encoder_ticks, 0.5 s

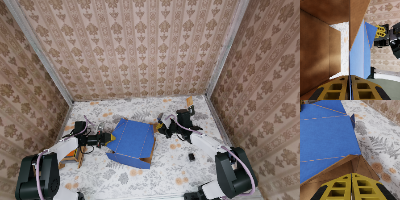R joints 14 86 49 -3 -41 -28, 348 -106 171, 40 78 -48, 89 -46 0, 0. L joints 2 92 49 -24 71 -16, 304 159 154, 16 -94 -30, -9 -32 94, 3. Camera -89 -35 896, 67 -4 -74, -7 -100 -1
2212,3022,2611,2015,1581,1728,0,2067,3095,2606,1776,2853,1868,3

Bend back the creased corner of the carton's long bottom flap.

2216,3026,2599,2051,1587,1748,0,2067,3095,2606,1776,2853,1868,0
